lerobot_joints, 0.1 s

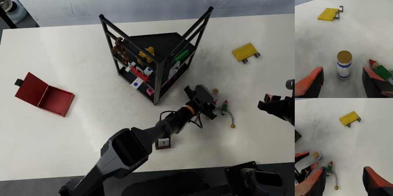R joints -17 51 -49 0 54 0, 235 -343 272, 63 -12 -77, -21 -98 -2, 56. L joints -63 134 -78 -12 -25 9, 334 -216 50, 50 -75 -44, -83 -55 1, 56. Camera 73 59 874, 31 -2 -95, -8 -100 -1
{"right_j1.pos": -17.4, "right_j2.pos": 51.5, "right_j3.pos": -48.5, "right_j4.pos": 0.3, "right_j5.pos": 54.4, "right_j6.pos": -0.5, "right_grip.pos": 56, "left_j1.pos": -62.5, "left_j2.pos": 134.1, "left_j3.pos": -77.7, "left_j4.pos": -12.5, "left_j5.pos": -24.9, "left_j6.pos": 9.3, "left_grip.pos": 56}

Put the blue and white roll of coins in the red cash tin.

{"right_j1.pos": -17.4, "right_j2.pos": 51.5, "right_j3.pos": -48.5, "right_j4.pos": 0.3, "right_j5.pos": 54.4, "right_j6.pos": -0.5, "right_grip.pos": 56, "left_j1.pos": -62.6, "left_j2.pos": 136.4, "left_j3.pos": -82.0, "left_j4.pos": -13.0, "left_j5.pos": -22.7, "left_j6.pos": 10.2, "left_grip.pos": 55}
